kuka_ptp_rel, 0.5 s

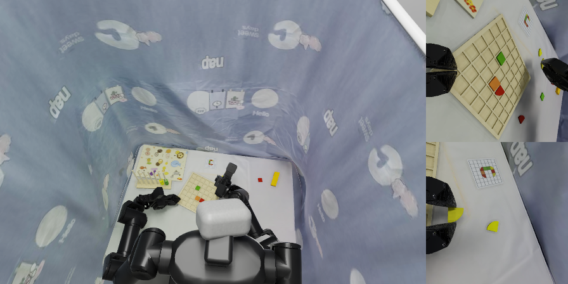R joints -17 0 30 -93 -66 35 -69, 503 -11 52, 56 -1 -83, -31 -93 -19, 24. L joints 14 29 6 -94 -4 4 -65, 367 239 15, 34 -72 -61, -91 -42 -1, 0. Camera -95 15 1438, 52 3 -85, 8 -100 1

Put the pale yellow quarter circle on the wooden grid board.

R: PTP_REL {A1 -1.25, A2 0.05, A3 12.48, A4 1.90, A5 -2.51, A6 -14.75, A7 -5.93}
R: GRIP(0.0)
